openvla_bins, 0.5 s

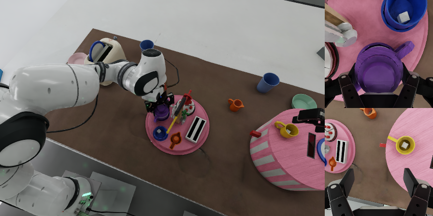R 438 51 538, -14 15 98, 93 36 8, 78. L -6 18 895, 9 64 76, -93 32 -16, 75. Camera 859, -1 -43 -90

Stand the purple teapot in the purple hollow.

128 128 128 128 128 128 227 127 128 126 128 128 129 99
